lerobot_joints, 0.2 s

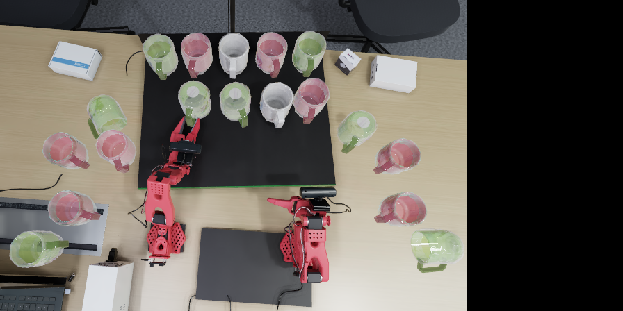R joints -4 -94 78 81 81, 112 -179 51, 42 3 -91, -11 -99 -8, 116. L joints 6 41 29 -67 -88, 328 152 58, 99 -9 -7, 9 100 0, 35. Camera 2 0 919, 25 1 -97, 6 -100 0
{"right_j1.pos": -4.2, "right_j2.pos": -93.8, "right_j3.pos": 77.8, "right_j4.pos": 81.0, "right_j5.pos": 80.8, "right_grip.pos": 100, "left_j1.pos": 6.2, "left_j2.pos": 41.4, "left_j3.pos": 29.4, "left_j4.pos": -66.7, "left_j5.pos": -87.9, "left_grip.pos": 30}

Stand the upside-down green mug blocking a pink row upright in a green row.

{"right_j1.pos": -4.2, "right_j2.pos": -93.8, "right_j3.pos": 77.8, "right_j4.pos": 81.0, "right_j5.pos": 80.8, "right_grip.pos": 100, "left_j1.pos": 7.5, "left_j2.pos": 42.1, "left_j3.pos": 29.1, "left_j4.pos": -67.0, "left_j5.pos": -87.9, "left_grip.pos": 0}
